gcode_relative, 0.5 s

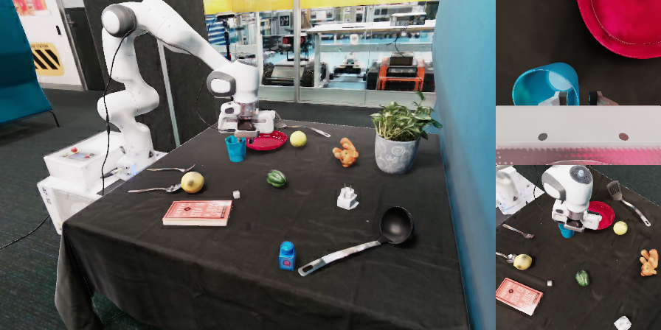R 505 37 76, -9 -4 -100, 86 50 -10, 26. Camera 1011 -907 527, -42 78 -46, 90 44 -7

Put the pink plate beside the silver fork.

G91 G1 X1.7 Y2.1 Z26.0 A0.0 B0.0 C0.0 S25.8
